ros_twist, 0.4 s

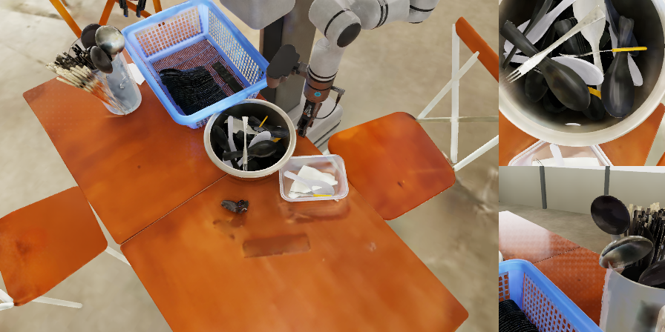R 310 -202 212, 60 62 -51, 72 -69 1, 31. L 203 440 192, 1 0 -100, -96 -28 -1, 31. Camera 629 697 916, -30 -33 -89, -75 66 0

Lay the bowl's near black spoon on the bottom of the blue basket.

right_twist: {linear: {x: 0.019, y: -0.054, z: 0.002}, angular: {x: 0.01, y: -0.01, z: -0.15}}
right_gripper: {position: 0.032}
left_twist: {linear: {x: -0.017, y: -0.040, z: 0.023}, angular: {x: 0.02, y: 0.02, z: -0.16}}
left_gripper: {position: 0.035}
